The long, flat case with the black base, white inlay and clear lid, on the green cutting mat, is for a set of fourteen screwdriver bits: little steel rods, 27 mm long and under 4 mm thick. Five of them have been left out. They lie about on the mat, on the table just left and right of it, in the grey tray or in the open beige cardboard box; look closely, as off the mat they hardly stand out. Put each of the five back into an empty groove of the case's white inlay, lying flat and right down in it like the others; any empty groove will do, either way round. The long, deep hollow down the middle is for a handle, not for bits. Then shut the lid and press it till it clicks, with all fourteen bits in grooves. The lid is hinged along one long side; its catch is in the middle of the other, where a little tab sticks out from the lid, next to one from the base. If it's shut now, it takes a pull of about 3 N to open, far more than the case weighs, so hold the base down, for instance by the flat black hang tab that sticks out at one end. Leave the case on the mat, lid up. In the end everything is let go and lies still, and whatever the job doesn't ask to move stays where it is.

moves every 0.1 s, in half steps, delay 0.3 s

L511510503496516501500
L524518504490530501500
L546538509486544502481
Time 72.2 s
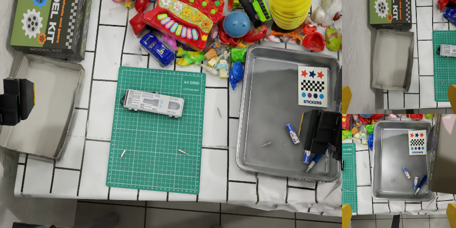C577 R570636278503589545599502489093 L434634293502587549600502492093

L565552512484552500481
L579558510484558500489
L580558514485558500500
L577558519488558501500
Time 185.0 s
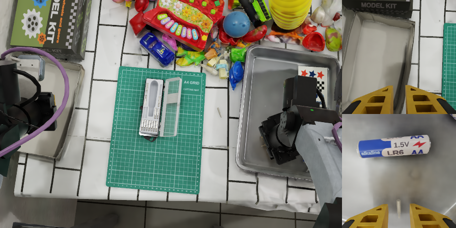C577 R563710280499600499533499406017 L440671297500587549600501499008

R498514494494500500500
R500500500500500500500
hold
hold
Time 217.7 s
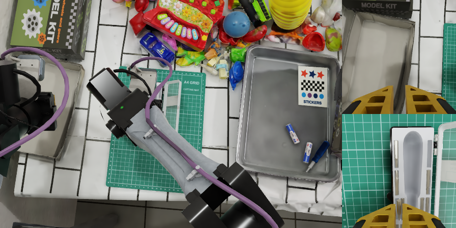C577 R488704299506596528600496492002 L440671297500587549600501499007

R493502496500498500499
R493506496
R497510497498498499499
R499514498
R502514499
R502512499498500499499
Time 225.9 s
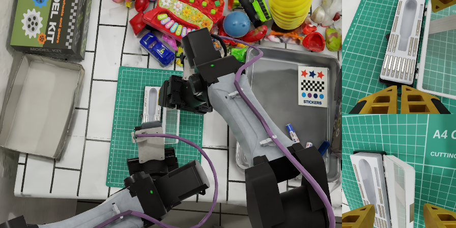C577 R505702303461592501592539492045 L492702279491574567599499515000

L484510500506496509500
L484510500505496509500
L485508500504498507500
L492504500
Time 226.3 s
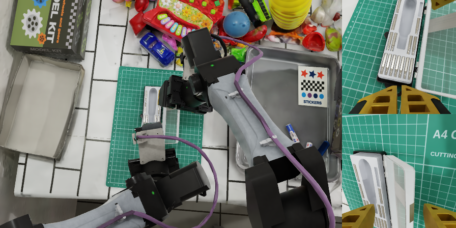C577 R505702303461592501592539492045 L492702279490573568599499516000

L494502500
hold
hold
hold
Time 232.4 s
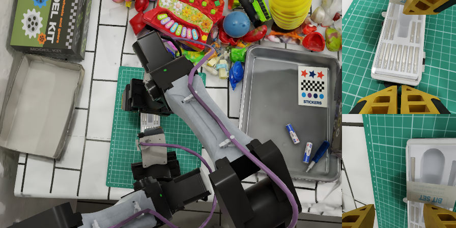C577 R484703301460591497591540497045 L492709279487568572598501517000

R496506516503506497500 L496518486492500500500
R496506516503504497500 L498518486492502500500
R496506516505504497500 L498518486492502500500
R498506515505504497500 L498518486490502501500
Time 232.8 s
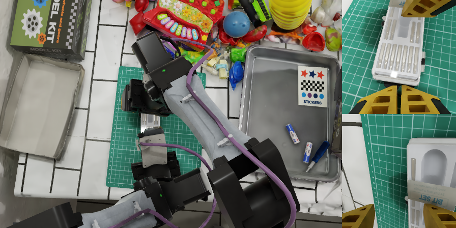C577 R484703301460591497591540496045 L492709279487568572598501517000

R499506513 L498518486490502501500
R501506510 L498518486490502501500
R501506510 L498518486490502501500
R500506508 L498518486490502501500
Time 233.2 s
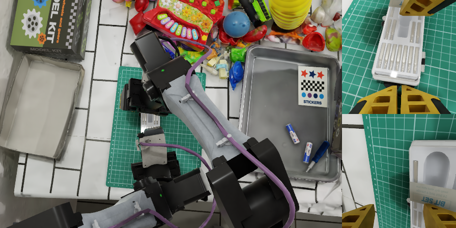C577 R483703301459591498591540496045 L492709279487568572598501517000

R502506508 L498518486490502501500
R502488508 L499504488490502501500
R500470508 L502490491490502501500
R512442507 L505478486492502500500
R525416502 L507464480492502500500
R537400492 L508452475491502498500
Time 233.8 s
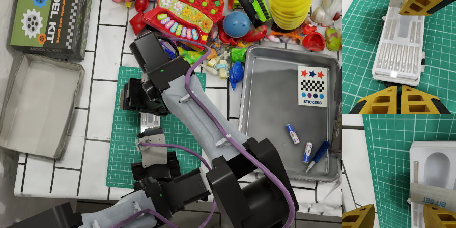C577 R483703302460592499592540496045 L492709279487568572598501517000

R564378483499502498540 L509430473495500497540
R587350477502500499540 L513408478498498494540
R576364484505500503528 L510420485501498496540
R574380482505500503509 L503428489501498498540
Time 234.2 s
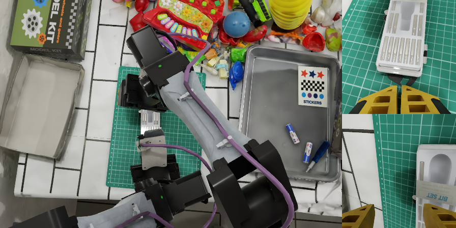C577 R484698302461592498592538495065 L492707276486571569599504516014

R565404472 L497436490502498499540
R552428470 L498444494502498499528
R537436476 L505448497503498495511
R524440483503498505500 L504458499503500495500
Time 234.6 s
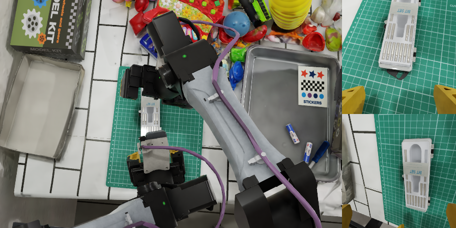C577 R493685302462592500592538495093 L493700274486572568599504516081

R519442485503498505500 L504464499505500495500
R517442485505498505500 L508464500505500495500
R517442487506500507500 L508464500505500495500
R514446490506500507500 L509468502505500495500
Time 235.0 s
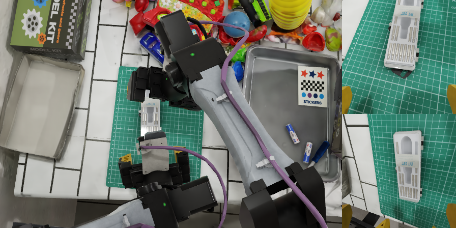C577 R496684301463593498593537495093 L493698274485572568598504517092

R509460494503500505500 L505478503
R503482495 L499490502
L499498502
R499506498
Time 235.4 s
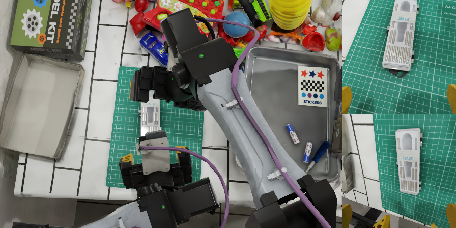C577 R498676300461592501592539496093 L494694273488572569599501516092

R500506500
R499506502
R499506502
R499506502
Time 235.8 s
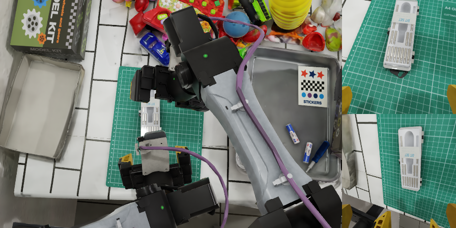C577 R498676299460592500592540496093 L494694273487572569599502517092

R501506502
R501506502
R501506502
R501506502
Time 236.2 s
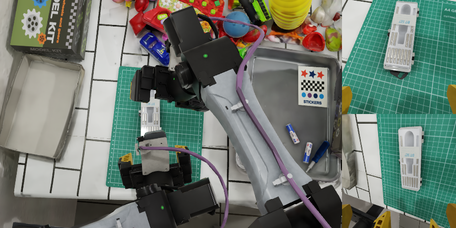C577 R498676299460592500592540496093 L494694274487571569599502517092

R501506502
R501506502
R501506502
R499506502
R501506502
R500506500
R500506500
R500506500
R501506498
R502506499
R499506498
R499506498
R501504498
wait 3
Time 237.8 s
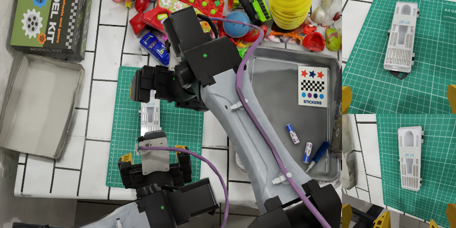C577 R498676299460592500592540496093 L493694274487571569599502517092

done
